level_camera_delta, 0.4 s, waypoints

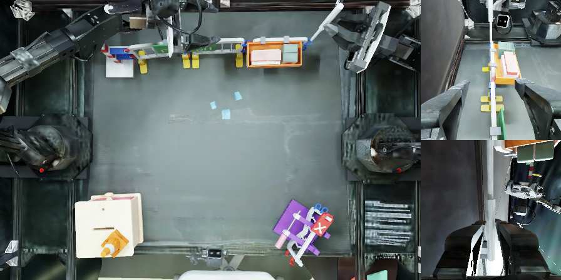R 252 627 274, -93 1 37, -37 -1 -93, 11. L -7 634 274, 96 28 6, 6 -1 -100, 56. Camera 853, -3 100 2, 100 3 0

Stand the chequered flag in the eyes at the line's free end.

R498508498499499500489 L500501500500500500501
